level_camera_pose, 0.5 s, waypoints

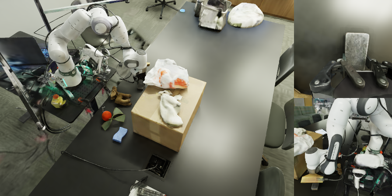R -48 1323 1195, -2 100 -1, 99 2 -15, 51. Camera 1341, 0 79 62, 100 0 0
R488831549498600499599502485051

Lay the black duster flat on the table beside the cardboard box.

R489831550500600500599500487078
